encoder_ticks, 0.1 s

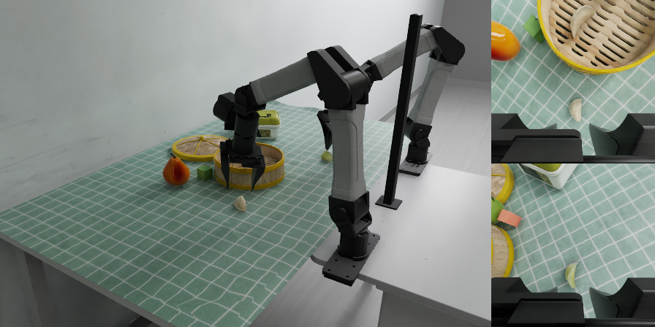R joints 35 77 46 -38 21 60, 233 -168 54, 47 -10 -88, -44 -89 -14, 62. L joints -10 98 70 -48 5 42, 327 264 67, 23 -13 -96, -78 -62 -10, 62. Camera -237 1135 594, 49 -77 -41, -85 -53 0
2451,2929,2574,1612,2285,2731,62,1939,3158,2849,1498,2108,2525,62

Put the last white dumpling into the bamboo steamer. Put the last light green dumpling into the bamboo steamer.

2428,3069,2654,1590,2293,2791,62,1929,3262,2881,1499,2110,2525,62
